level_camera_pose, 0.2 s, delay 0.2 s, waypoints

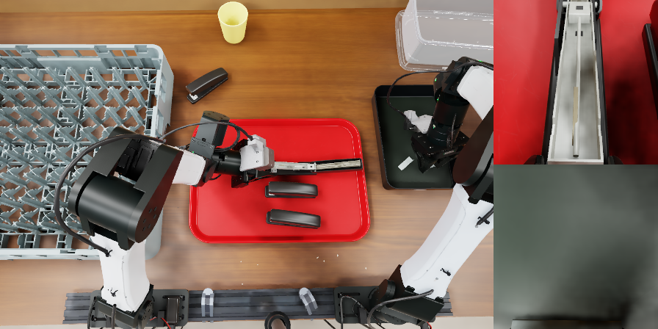R 437 767 244, 12 88 -45, 96 1 28, 39. L 57 770 237, 89 46 0, 1 -1 -100, 29. Camera 785, 0 95 31, 100 0 0
R609692311512588455596501528039 L514692309589546500501499400029

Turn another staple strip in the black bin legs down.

R608684314510596472597497523034 L513693310588547501502500400000
